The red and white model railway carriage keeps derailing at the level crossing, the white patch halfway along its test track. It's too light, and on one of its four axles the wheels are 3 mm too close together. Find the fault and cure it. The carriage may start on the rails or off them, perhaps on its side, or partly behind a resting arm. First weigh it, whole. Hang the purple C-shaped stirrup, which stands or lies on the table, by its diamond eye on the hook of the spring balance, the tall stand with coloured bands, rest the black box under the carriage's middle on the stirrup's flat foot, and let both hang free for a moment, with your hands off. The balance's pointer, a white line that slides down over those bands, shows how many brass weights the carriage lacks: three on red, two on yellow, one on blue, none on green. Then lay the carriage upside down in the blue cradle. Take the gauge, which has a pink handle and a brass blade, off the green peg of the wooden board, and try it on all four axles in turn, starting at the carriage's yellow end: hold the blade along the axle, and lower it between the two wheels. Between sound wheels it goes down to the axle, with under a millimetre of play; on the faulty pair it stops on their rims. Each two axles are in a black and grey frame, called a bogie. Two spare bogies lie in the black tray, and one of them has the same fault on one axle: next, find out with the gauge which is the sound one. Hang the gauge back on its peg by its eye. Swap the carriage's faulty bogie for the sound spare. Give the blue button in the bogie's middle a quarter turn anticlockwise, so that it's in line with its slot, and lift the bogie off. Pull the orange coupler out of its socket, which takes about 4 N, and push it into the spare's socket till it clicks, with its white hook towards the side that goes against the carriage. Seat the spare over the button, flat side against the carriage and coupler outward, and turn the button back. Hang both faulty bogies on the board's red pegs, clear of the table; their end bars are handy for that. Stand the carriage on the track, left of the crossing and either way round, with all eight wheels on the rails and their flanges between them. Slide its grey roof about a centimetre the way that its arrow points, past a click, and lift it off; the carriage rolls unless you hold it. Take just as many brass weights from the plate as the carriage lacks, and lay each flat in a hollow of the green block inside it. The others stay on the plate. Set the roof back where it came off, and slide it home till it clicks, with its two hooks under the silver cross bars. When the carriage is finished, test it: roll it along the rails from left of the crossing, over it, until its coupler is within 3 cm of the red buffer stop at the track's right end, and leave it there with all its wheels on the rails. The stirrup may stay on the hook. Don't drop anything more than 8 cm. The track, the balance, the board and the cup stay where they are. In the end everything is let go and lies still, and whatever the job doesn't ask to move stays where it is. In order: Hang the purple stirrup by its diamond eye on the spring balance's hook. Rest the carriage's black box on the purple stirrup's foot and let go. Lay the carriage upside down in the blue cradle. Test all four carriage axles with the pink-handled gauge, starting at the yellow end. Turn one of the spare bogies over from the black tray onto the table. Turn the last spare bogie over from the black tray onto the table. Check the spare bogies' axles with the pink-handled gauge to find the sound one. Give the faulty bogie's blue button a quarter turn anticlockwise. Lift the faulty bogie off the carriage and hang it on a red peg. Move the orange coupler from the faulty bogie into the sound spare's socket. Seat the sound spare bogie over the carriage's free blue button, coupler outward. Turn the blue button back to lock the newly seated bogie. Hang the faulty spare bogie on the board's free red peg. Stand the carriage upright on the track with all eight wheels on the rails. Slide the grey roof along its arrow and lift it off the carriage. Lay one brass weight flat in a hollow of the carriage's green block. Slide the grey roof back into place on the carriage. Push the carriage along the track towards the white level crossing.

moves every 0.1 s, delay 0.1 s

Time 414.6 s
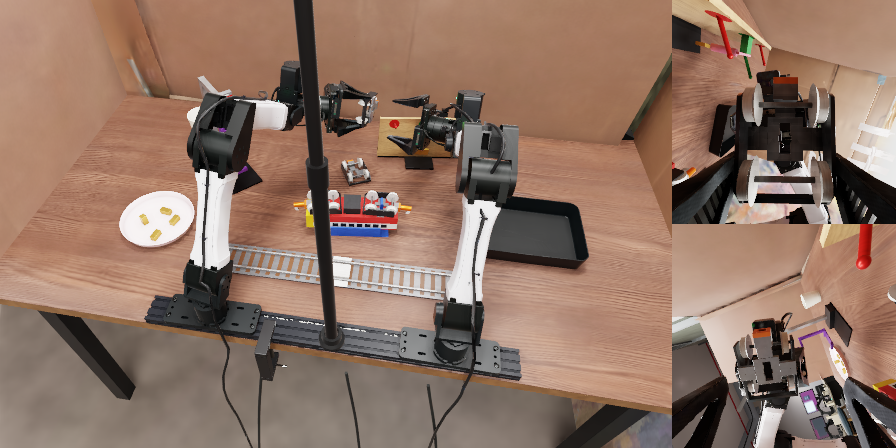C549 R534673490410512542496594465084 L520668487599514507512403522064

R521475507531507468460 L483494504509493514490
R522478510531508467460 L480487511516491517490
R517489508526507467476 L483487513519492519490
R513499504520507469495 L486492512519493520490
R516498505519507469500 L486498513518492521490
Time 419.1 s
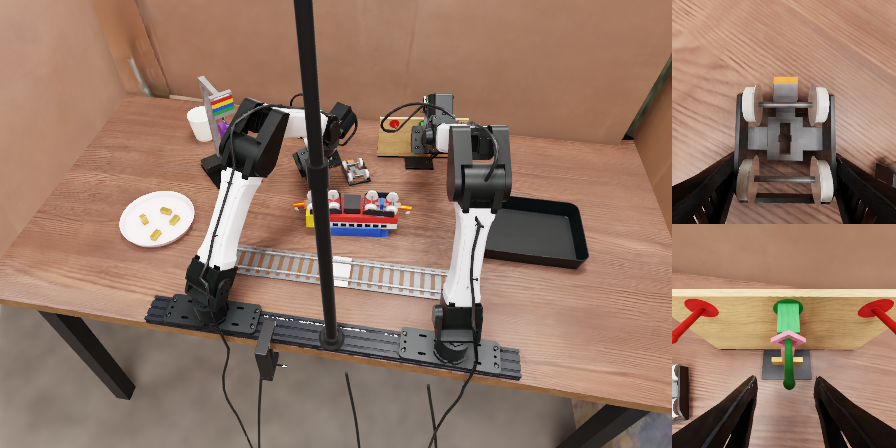C549 R558695499500566575600500500041 L483719492479588544591500542064

hold
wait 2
R503507506 L501504500
R505513513499501500500 L501508500
R504519517 L501512499
R505522517 L500515499
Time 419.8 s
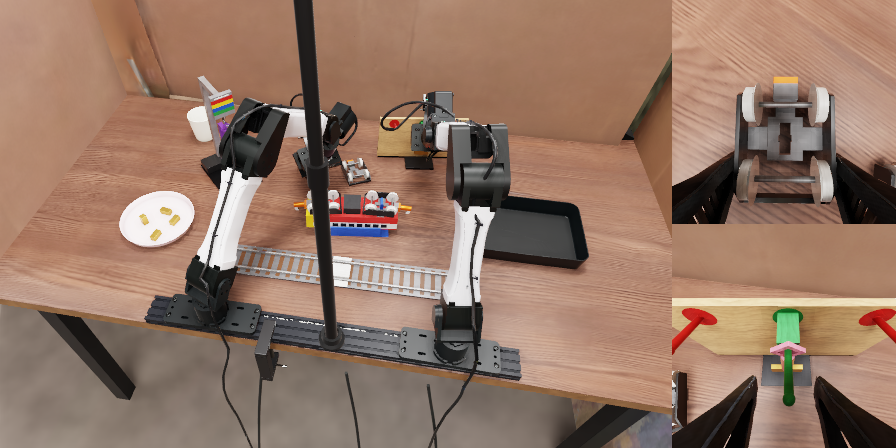C549 R558697502500566575600500499041 L484719493480587545591499542064

R504519514 L499515497
R504514512 L499511497
R503510510 L499507498
R502509509 L500505499
R500506505 L500505499500500500521
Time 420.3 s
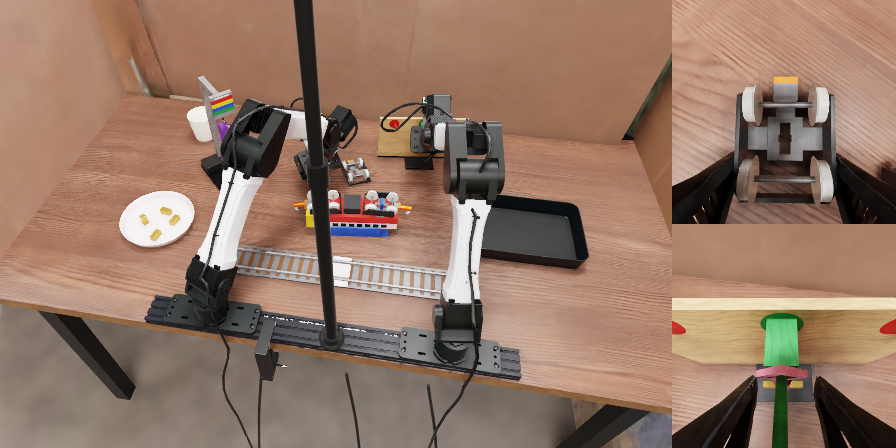C549 R559702507501566575600500499041 L484721493480587544591500542064

R498504501 L500505499500500500521
R498502500 L502491499501500499518
R499503500 L504476500503500498500
R500502500 L506465502505500497500
R500502500 L507462504506500496500
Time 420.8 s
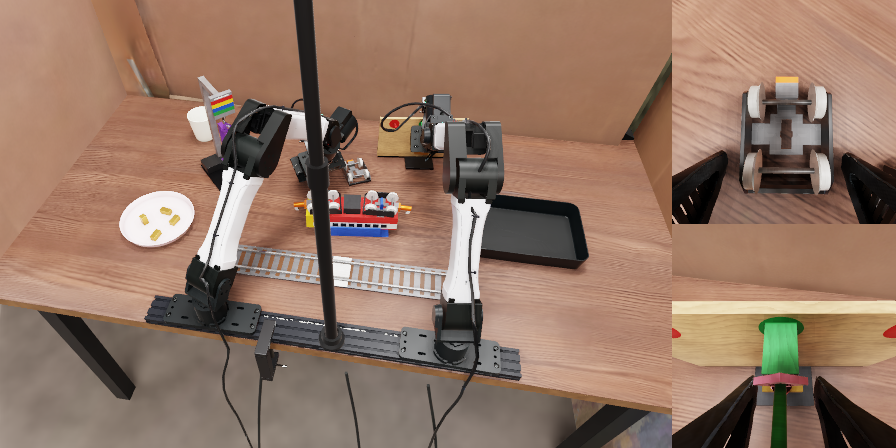C549 R559702507501566575600500499041 L484721491479588543591501542084

R500502500 L508455503506500495500
R501502500 L508454501506500496500
R501502500 L508457502506499496500
R500502500 L509460501506499496500
R500502500 L507464500505499496500
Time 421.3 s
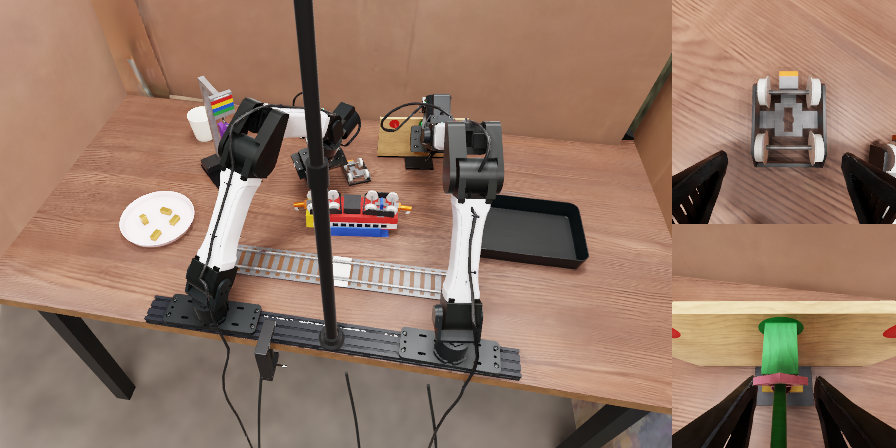C549 R559702507501566575600500499041 L485716489479588543591502541084

R500502500 L506465500505499497500
R500502500 L506466500505500497500
R500502500 L506467503505500496500
R500502500 L505468503505500497500
L505469501504499497500
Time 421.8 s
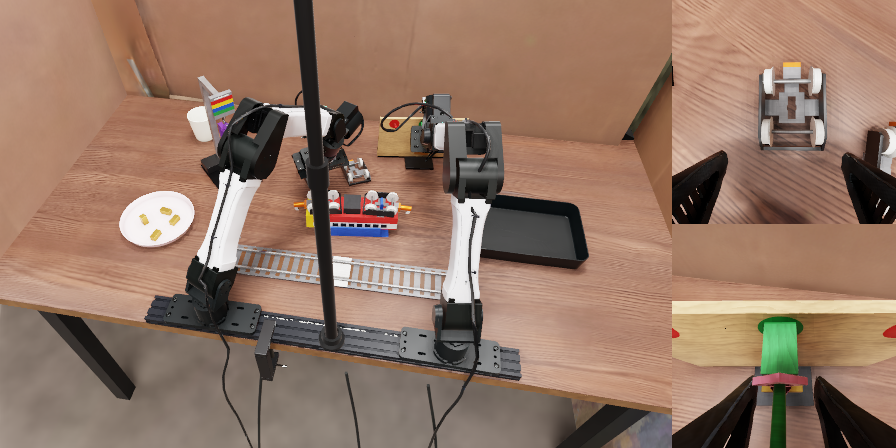C549 R560702507501567575600500499041 L486714486478589541591504541084

L506469500504499497500
L507469503505499496500
L506470506506500496500
L505471507506500496500
L504471507506500496500
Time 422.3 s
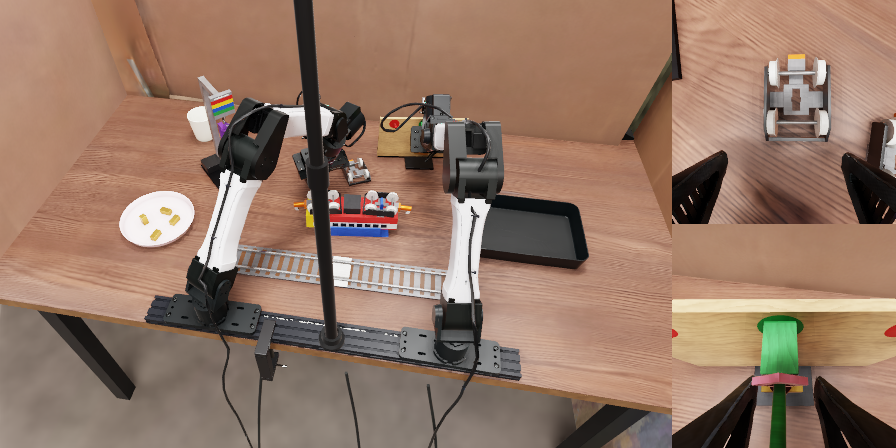C549 R560702507501567575600500499041 L486713484477589539591506541084

L504471507506500496500
L504472507506500496500
L504476507505500496500
L502485504503500498500
L500496501
L499502500
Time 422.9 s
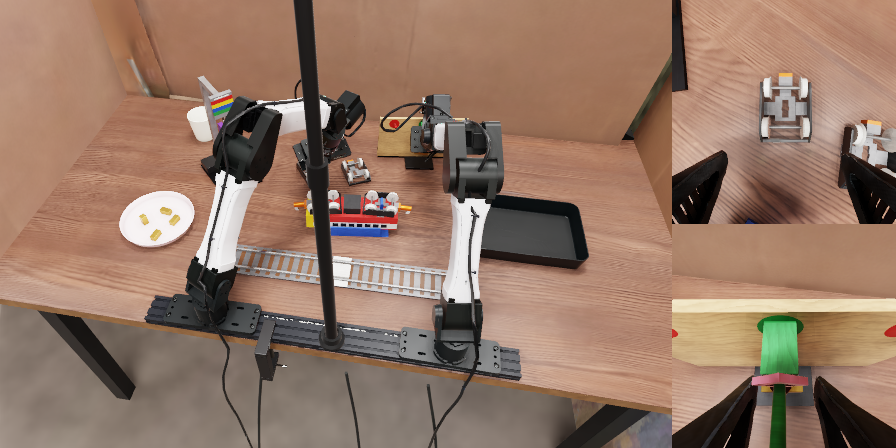C549 R560702507501567575600500499041 L487705486480588544591500541084

L500503500
L499503500
L499503500
L500503500
L500503500
L500502500
L500502500
L500502500
L500502500
L500502500
L500502500
L499503500
L499503500
L499503500
L499503500
L499503500
R500500500500500500460 L494503492500505500500
R500500500500500500460 L488503484501511499500
R500493493500499500484 L482498474503517499500
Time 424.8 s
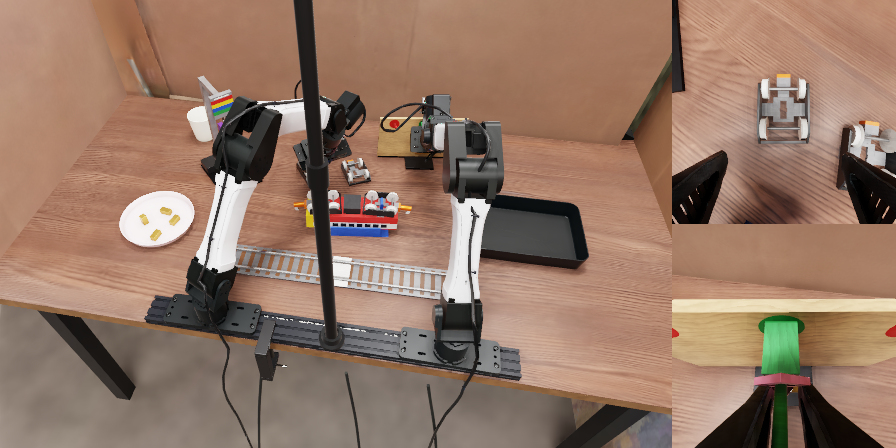C549 R559702507501566575600500499015 L487707485481587545592499540084

R500487485500500500488 L482484471505522498500
R499484479500500500488 L483477472507525497500
R498482473500500500488 L484480471507526498500
R498481471 L486485468506528499500
R499481470 L487488467506529499500
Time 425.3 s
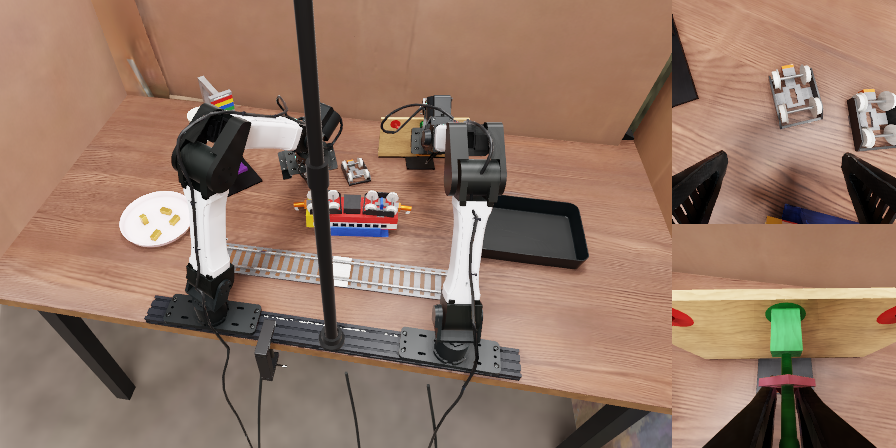C549 R559700503501567574600500499013 L481702476498582557598492515084

R499481469 L488488468506529498500
R499482469 L490488468507529498500
R499488480 L492489467507530498500
R499491493 L493489466507530498500
R500494497 L494489467508531497500
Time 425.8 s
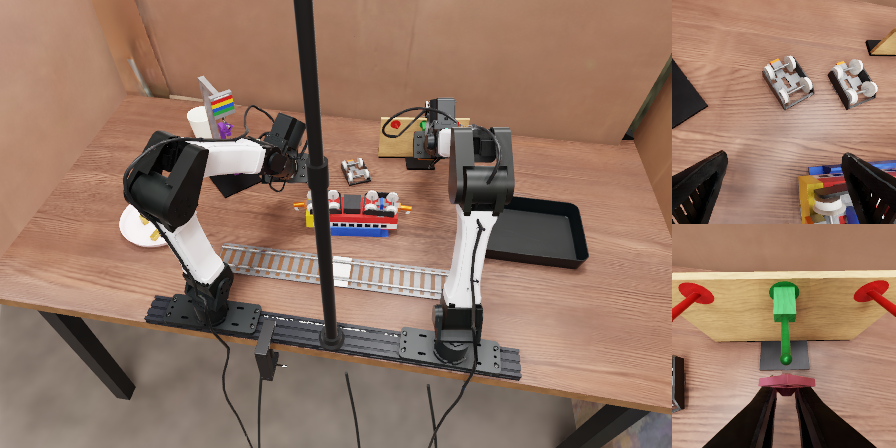C549 R560697495501567574600499499013 L474696463521574564598489481084

R500494497 L495488467509531496500
R500494497 L497490465508532496500
R499494497 L498490463508533496500
R499494497 L499490462508533496500
R500494497 L500490461509534495500
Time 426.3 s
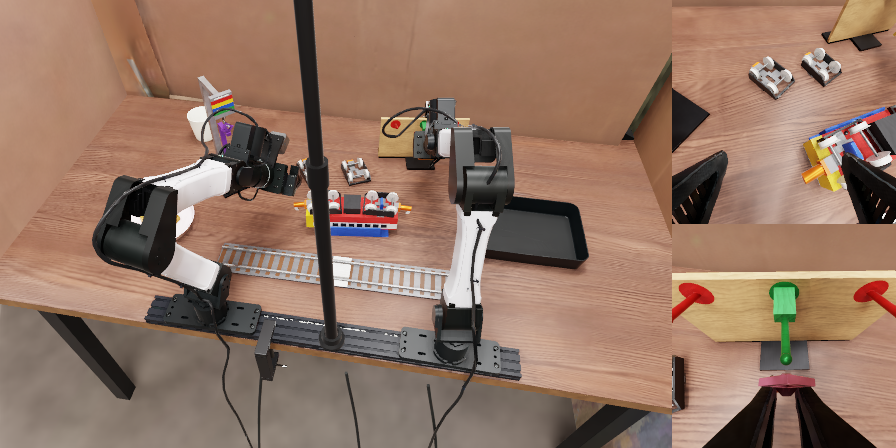C549 R560697495501567574600499499013 L468690453542567562587490452084

R500494497 L502488462510534494500
R500494497 L503487461511535494500
R499495497 L504480464513534493500
R499498497 L505474469516533493500
R500502498 L507472478516527493500
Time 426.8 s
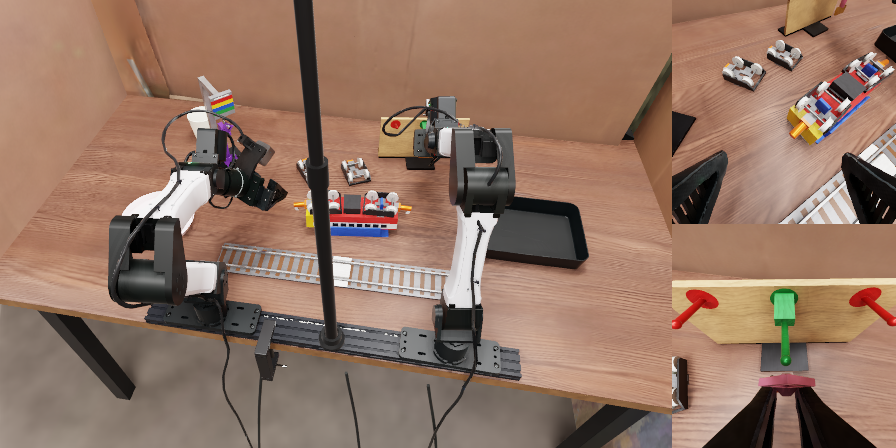C549 R560694494501566575600499499013 L463687441562562549568489427084

R500503499 L507470482517525493500
R500502499 L506474482516523493500
R500502499 L504479483514521494500
L504480486514519494500
L505481491514515495500
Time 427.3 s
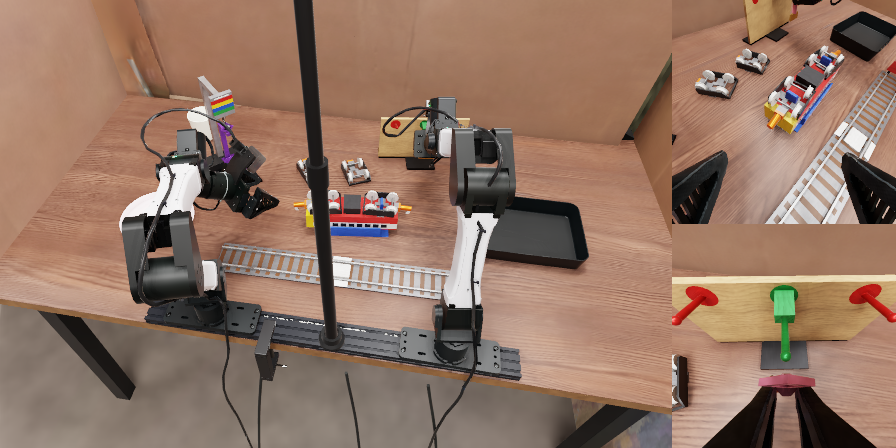C549 R560695494501566575600499499013 L463683435574556538550492414084

L504482493514513495500
L504484492512511495500
L502485492511511495500
L502485492511511495500
L502485495511509495500
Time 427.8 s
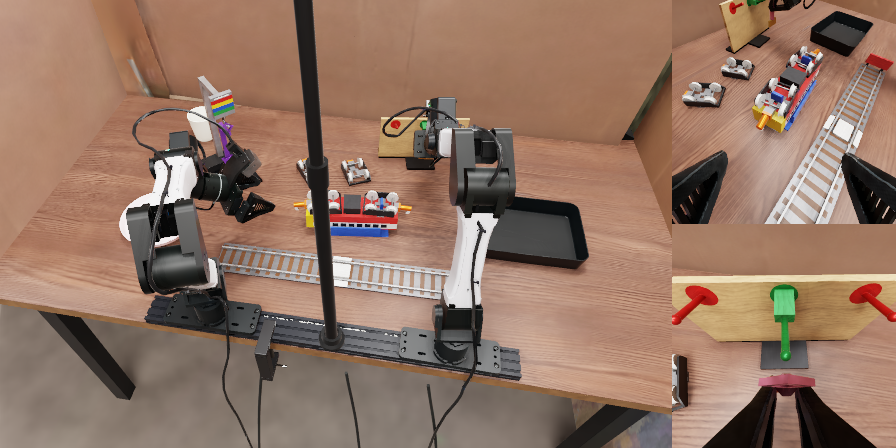C549 R560695494501566575600499499013 L462682431579553532540495409084

L503485498511507495500
L504486500509505495500
L504487500507503495500
L504488500506502495500
L504488500505502495500
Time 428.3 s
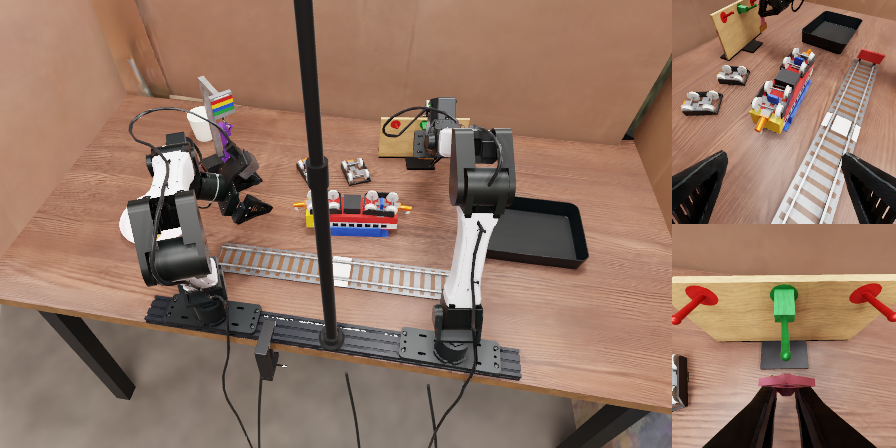C549 R560695494501566575600499499013 L462680431580551531535501406084

L504490500504501495500
L503492500503501497500
L502496499
hold
hold
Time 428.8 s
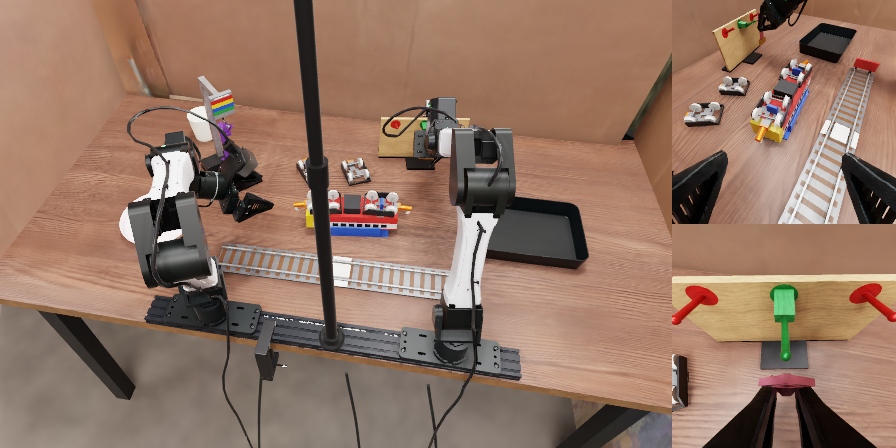C549 R560695494501566575600499499013 L463678430583547531534503406084

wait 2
R485498497500496501490
R470497493501492501490
R471496494501492500490
R463494492502490501490
R460493490503489500490
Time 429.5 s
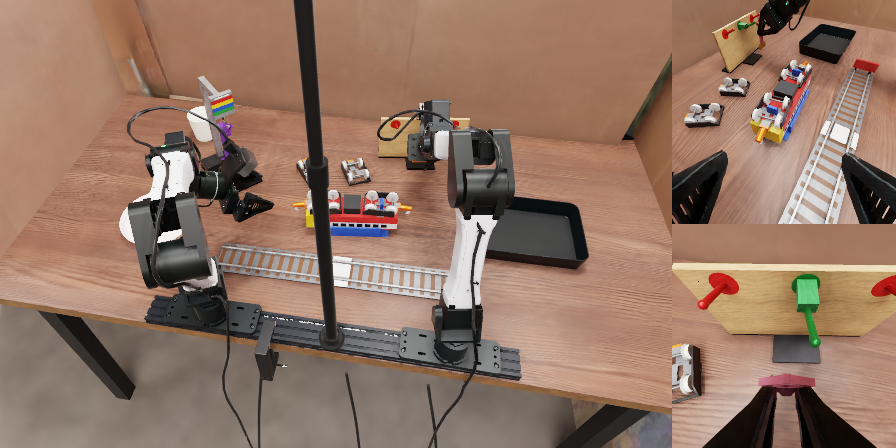C549 R554696492498567574600500503013 L463678430583547531534503406084

R456495488502488500490
R453495487502486500490
R453496487502486500490
R454496486502486500490
R466496491502490500490
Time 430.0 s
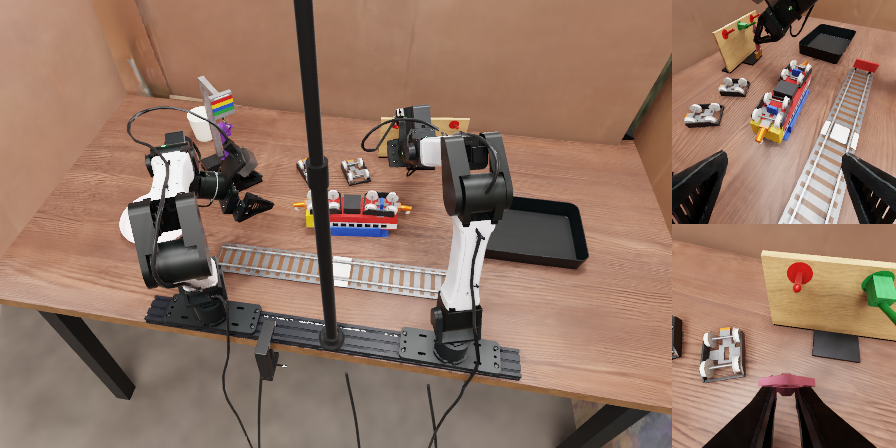C549 R536695485486566574598500519013 L463678430583547531534503406084

R470496492502491500490
R473496493501492500490
R471497492501491500490
R473497492501492500490
R477497493501493500490
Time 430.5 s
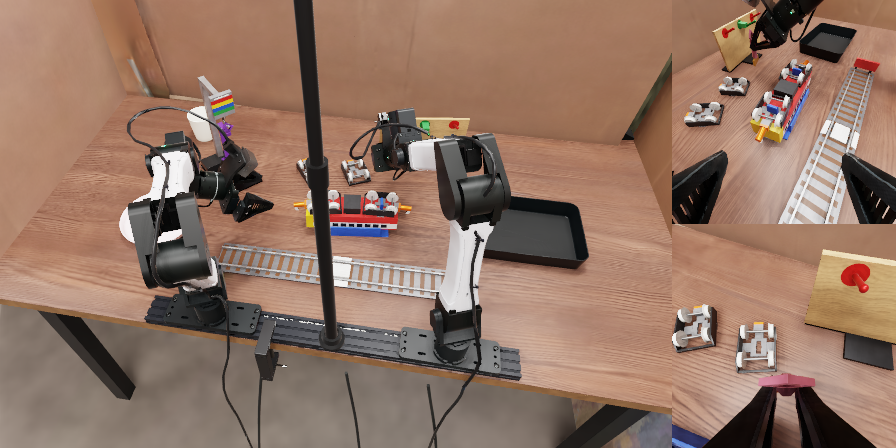C549 R526695482479566572596500528013 L463678430582547531534503406084

R482497495501494500490
R484497496501495500490
R485497496501495500490
R485497496501495500490
R485497496501495500490
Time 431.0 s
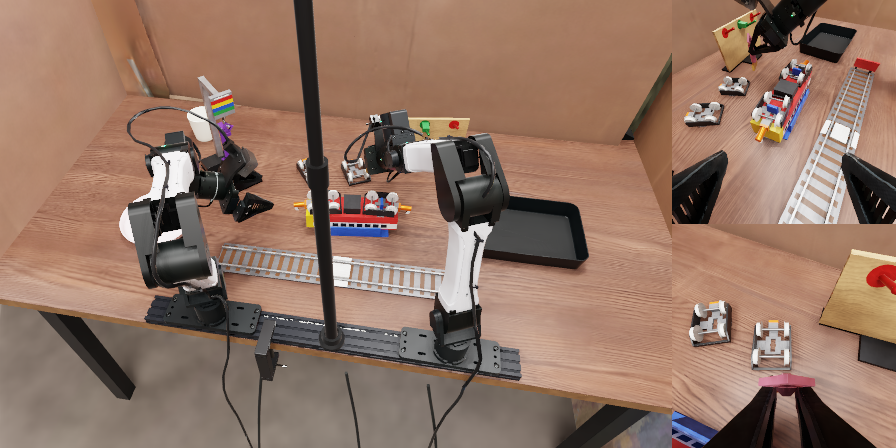C549 R522695480476566571595500532013 L463678430582547531534503406084

R485497495501495500490
R486498496501495500490
R489497497501496500490
R491497498501497500490
R493497499
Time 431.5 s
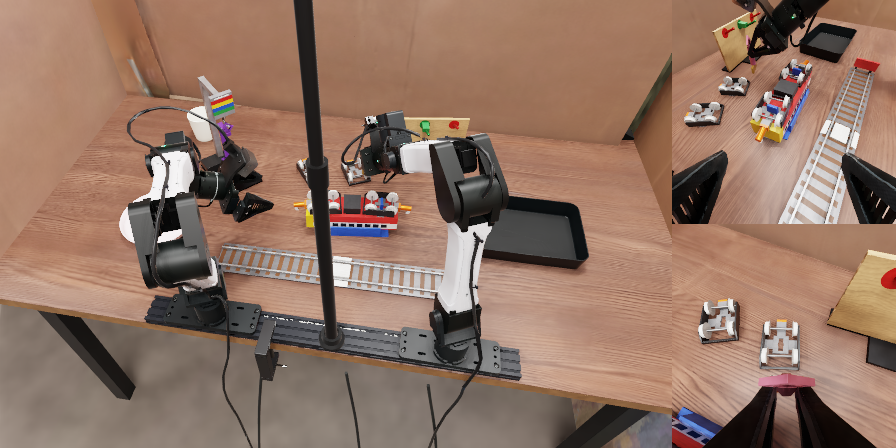C549 R520695480475566571594500534013 L463678430582547531534503406084

R493497499
R493497499
R494497499
R496497499
R498498500
hold
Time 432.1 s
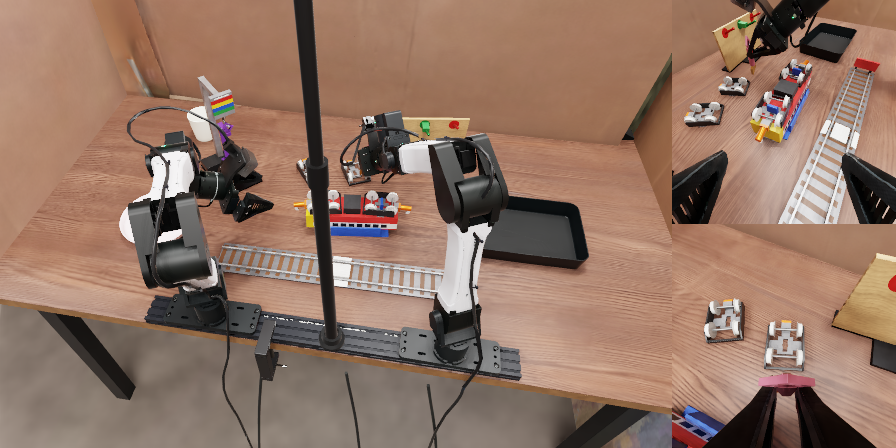C549 R518695479473566571593499536013 L463678430582547531534503406084

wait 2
R496504511498503505490
R494508521497506508490
R493509525496507509490
R492510527495509511490
R493508524495509511490
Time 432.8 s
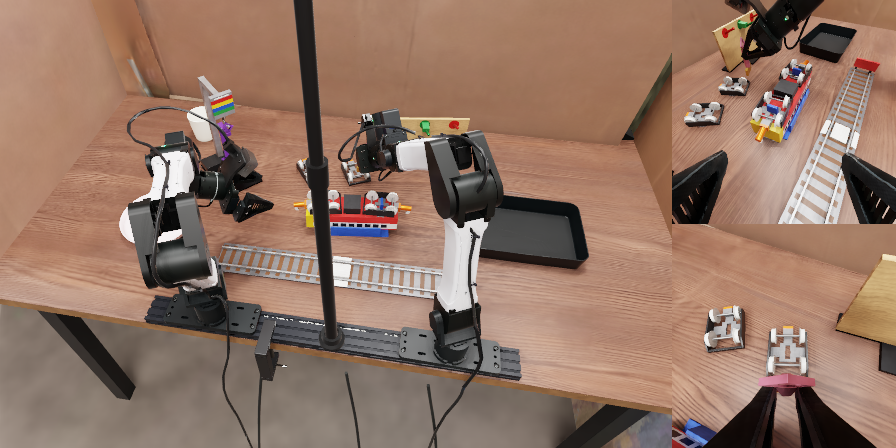C549 R516696484472565570594506532013 L463678430582547531534503406084

R494507522495509511490
R495508519495508510490
R496509516496507508490
R498510514496506506490
R500512512497505505490
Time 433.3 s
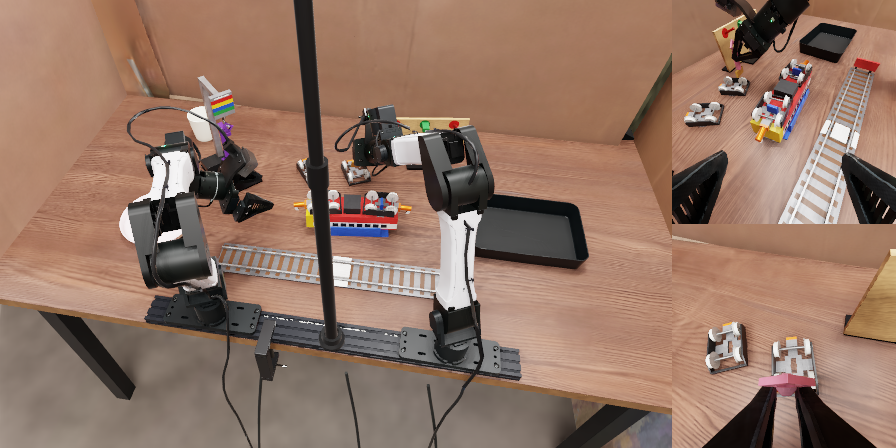C549 R515698488471565570596516525013 L463678430582547531534503406084

R501512512497504504490
R502513512497504504490
R502510511498504503490
R502506511499503503490
R503503511499503502490
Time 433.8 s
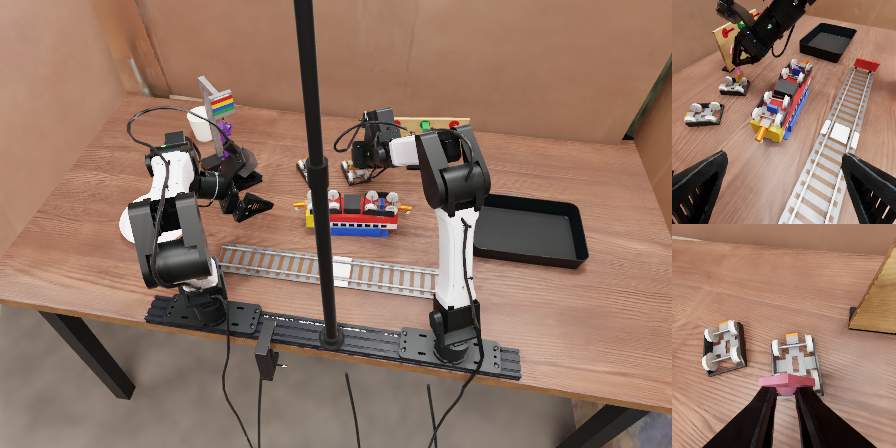C549 R514701489471566569596518523013 L463678430582547531534503406084

R503504510499503502490
R503504510499503502490
R503505510499503502490
R503505507
R502502504
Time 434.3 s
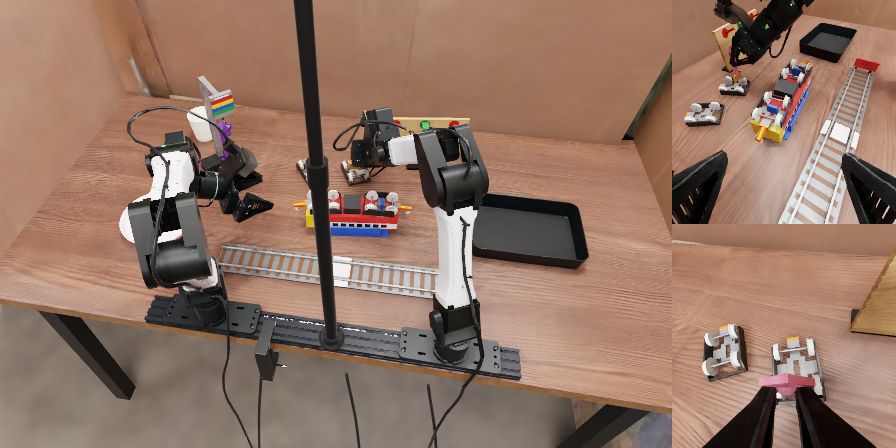C549 R514701490470566569596520522013 L463678430582547531534503406084

R502500503
R502499503
hold
hold
hold
